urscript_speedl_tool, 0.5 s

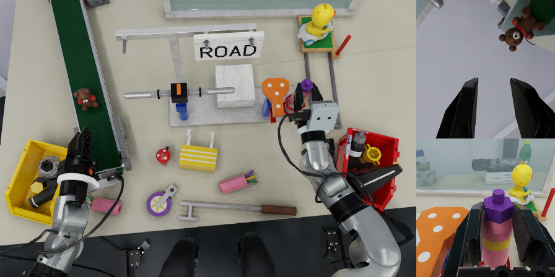R 210 672 312, -5 -1 100, 100 0 5, 25. L -256 661 202, -4 16 99, -70 70 -14, 28. Camera 821, 0 96 28, 100 0 0

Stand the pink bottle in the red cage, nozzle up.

speedl(in_tool([-0.016, 0.001, 0.000, 0.00, 0.00, 0.00]), a=5) # right
rq_move(200) # right
speedl(in_tool([0.000, 0.000, 0.000, 0.00, 0.00, 0.00]), a=5) # left
rq_move(168) # left
